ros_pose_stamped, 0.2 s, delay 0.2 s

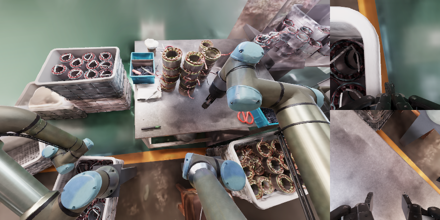R 341 -266 984, 0 -1 -100, -71 70 -1, 48. L 180 661 440, 1 1 -100, 99 -12 1, 0. Camera 73 7 1496, 42 -8 -90, -7 -100 5
right_pose: {position: {x: 0.3407, y: -0.2660, z: 0.9836}, orientation: {x: -0.386, y: 0.923, z: -0.004, w: 0.001}}
right_gripper: {position: 0.0476}
left_pose: {position: {x: 0.1801, y: 0.6611, z: 0.4404}, orientation: {x: 0.748, y: 0.664, z: 0.005, w: 0.001}}
left_gripper: {position: 0.0000}

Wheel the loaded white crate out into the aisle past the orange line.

right_pose: {position: {x: 0.3405, y: -0.2662, z: 0.9834}, orientation: {x: -0.386, y: 0.923, z: -0.004, w: 0.001}}
right_gripper: {position: 0.0485}
left_pose: {position: {x: 0.1601, y: 0.6652, z: 0.4391}, orientation: {x: 0.740, y: 0.673, z: 0.001, w: -0.001}}
